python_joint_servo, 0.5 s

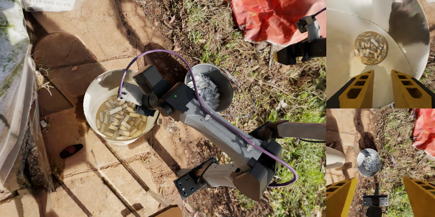R joints -12 77 98 -83 -5 -10, 276 -223 509, 47 0 -88, -1 -100 0, 93. L joints 17 94 75 -49 0 -33, 363 291 341, 36 11 -93, 73 -65 20, 30. Camera 211 459 988, 13 -33 -93, -47 -85 24
right.servo_j([-0.210, 1.342, 1.707, -1.452, -0.094, -0.178])
right.gripper.move(0.093)
left.servo_j([0.299, 1.641, 1.315, -0.859, -0.004, -0.575])
left.gripper.move(0.030)

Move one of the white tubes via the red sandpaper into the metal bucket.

left.servo_j([0.330, 1.831, 1.309, -0.705, -0.050, -0.885])
